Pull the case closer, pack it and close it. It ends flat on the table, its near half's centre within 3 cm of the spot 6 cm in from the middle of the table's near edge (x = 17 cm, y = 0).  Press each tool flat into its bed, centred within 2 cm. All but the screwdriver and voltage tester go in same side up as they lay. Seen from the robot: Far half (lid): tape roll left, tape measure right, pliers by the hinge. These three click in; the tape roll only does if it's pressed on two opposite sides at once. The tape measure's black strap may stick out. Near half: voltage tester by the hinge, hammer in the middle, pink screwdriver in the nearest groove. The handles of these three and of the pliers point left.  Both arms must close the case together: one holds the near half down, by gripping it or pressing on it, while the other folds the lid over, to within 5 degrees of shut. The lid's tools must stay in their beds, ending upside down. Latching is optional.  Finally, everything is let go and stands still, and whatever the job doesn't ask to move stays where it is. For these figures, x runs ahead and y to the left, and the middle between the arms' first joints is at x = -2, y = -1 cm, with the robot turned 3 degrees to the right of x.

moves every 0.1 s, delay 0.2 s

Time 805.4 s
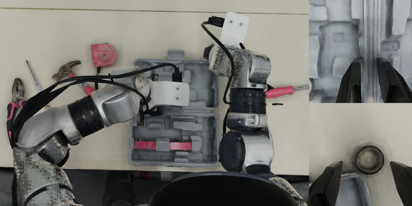C574 R538673330516587546596498471055e536630269 L503676296535594500495502400017e455625271

L499502497499501500519
L499498497499500500513
L499494498
L492481498499495500500
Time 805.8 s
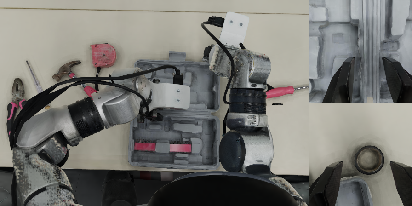C574 R538673330516587546596498471055e536630269 L503676296535594499495501400034e454624271

L486470499499491499500
L477476499499484499533
L474488498499480499533
L469496498499477499518
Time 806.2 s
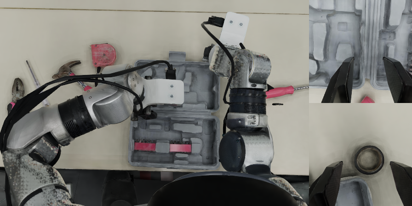C574 R538673330516587546596498471055e536630269 L496669296534594504508501400056e450623268

L468497500500477499500
L467496501501477499500
L467496502501477499500
L466496502501477499500
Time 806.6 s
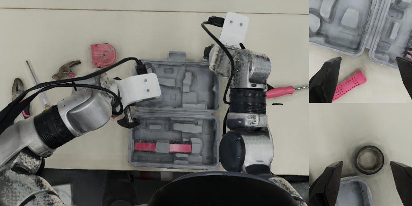C574 R538673330516587546596498471055e536630269 L486669296532594511533501405066e444623263

L466497502501477499500
L465497501501477499500
L465498502501476500500
L464498502501476500500
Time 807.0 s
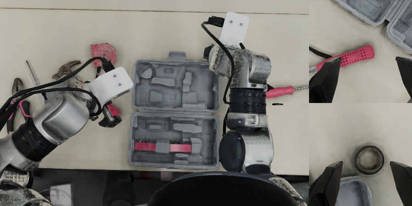C574 R538673330516587546596498471055e536630269 L472669297527594521561501421066e440625255

L464499501500476500500
L464500500500476499500
L463501500500476499500
L463502499500476500500
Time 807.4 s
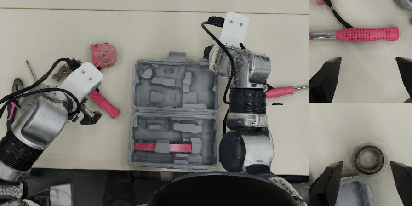C574 R538673330516587546596498471055e536630269 L460668298520594528581501441066e438627250

L463502499500476500500
L462502499500476500500e497500492
L460503498500476501500e497499494
L464504496499477499500
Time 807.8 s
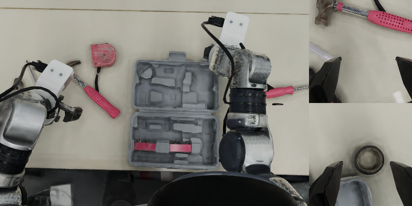C574 R538673330516587546596498471055e536630269 L447669299510594534594502467066e438628248

L463504497499476499500
L466505496499478499500
L469504496499481500500
L473502497499484501500
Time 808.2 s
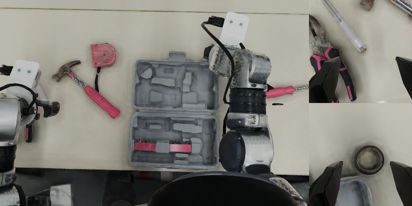C574 R538673330516587546596498471055e536630269 L437670299504594535600499491066e438628247

L483501498499490501500
L486502497499492501500
L487503497499493501500
L487502497499493501500
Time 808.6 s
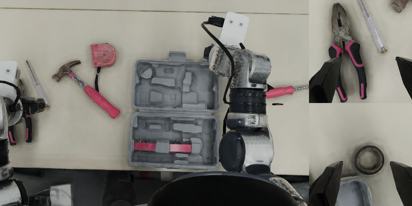C574 R538673330516587546596498471055e536630269 L430670299499594535600500505066e438629248

L488502498500494501500
L489501498500494501500
L489501498500494501500
L489501498499494501500
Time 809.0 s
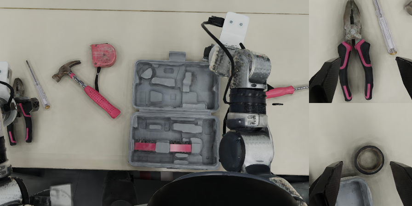C574 R538673330516587546596498471055e536630269 L426671299496594534599500513066e439628249

L491502498499496501500e496495499
L494501498e496495498
hold
L499501498
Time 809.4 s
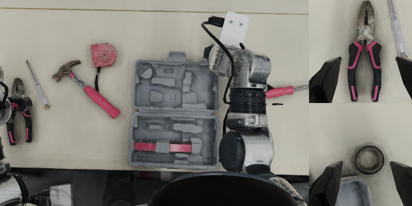C574 R538673330516587546596498471055e536630269 L423671299493594534598501519066e439628249

L498501497
L498501497
L499501498
hold
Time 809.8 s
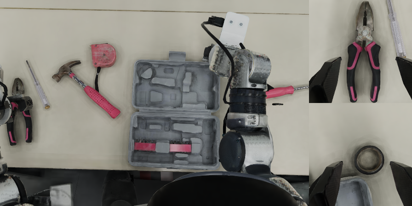C574 R538673330516587546596498471055e536630269 L423671299493594533598501519066e438628249

hold
R504505502 L498507500
R508511503 L497514501500502500500
R507516502 L498519501
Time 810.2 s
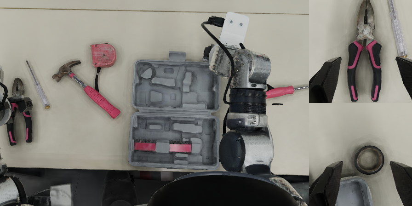C574 R538674331515588546596498472055e537630269 L422672299493594534598501518066e438628248

R507518502 L500521500
R505517500 L500517499
R506514499 L500513499
R506508499500500499460 L500508499500500500460
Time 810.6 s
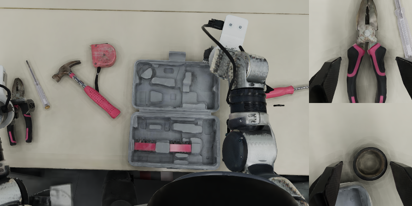C574 R539678331514587546596499472055e538630269 L422678299494594534599500517066e439629248

R506506498500500499460 L500505499499500500460
R506505497499501499460 L501503500500500500460
R506505497498501499460 L502503499499500500460
R504486496498500499460 L503484500500500500460
